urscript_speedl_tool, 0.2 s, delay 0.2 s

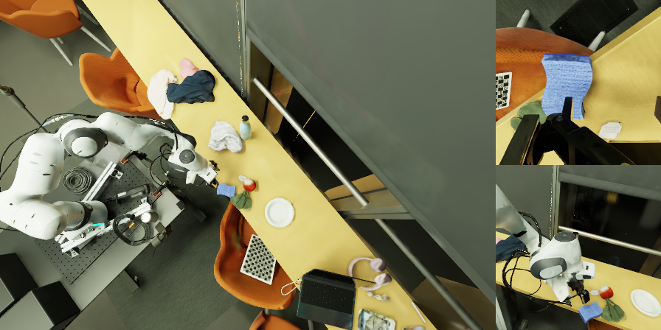R -184 1264 226, 27 96 -10, 3 10 99, 83. Camera 1352, -1 97 23, 100 1 0

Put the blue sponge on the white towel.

speedl(in_tool([-0.015, -0.032, 0.008, 0.01, -0.01, 0.14]), a=5)
rq_move(7)
